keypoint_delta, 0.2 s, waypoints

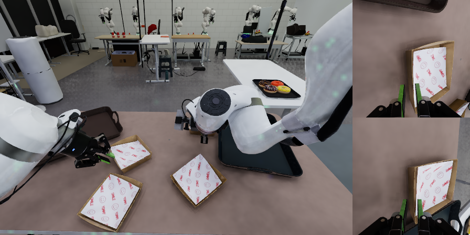R 124 444 542, 10 78 62, 12 -63 77, 21. L -245 446 392, 44 83 33, 66 -56 50, 22. Camera 493, 0 57 82, 100 0 0

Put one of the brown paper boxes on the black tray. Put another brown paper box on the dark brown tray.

R501518514500501498501495504 L511518510504497505498503500
